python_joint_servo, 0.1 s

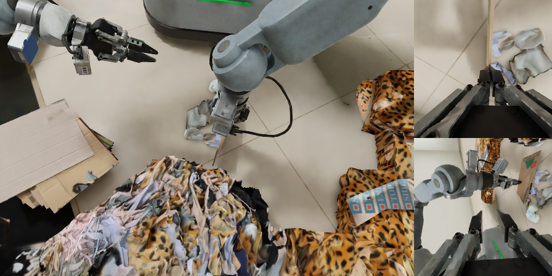R joints 23 31 -114 86 123 -27 -56, 351 -143 307, 0 95 -30, 0 -30 -95, 25. L joints -7 -74 91 -75 -147 30 -47, 378 44 80, -10 2 -99, -27 -96 0, 3. Camera 731 1 752, -41 -2 -91, -10 99 3
right.servo_j([0.406, 0.547, -1.984, 1.498, 2.153, -0.478, -0.983])
right.gripper.move(0.025)
left.servo_j([-0.129, -1.286, 1.595, -1.316, -2.561, 0.530, -0.814])
left.gripper.move(0.003)

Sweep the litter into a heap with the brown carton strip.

right.gripper.move(0.026)
left.servo_j([-0.144, -1.262, 1.596, -1.332, -2.551, 0.545, -0.805])
left.gripper.move(0.000)
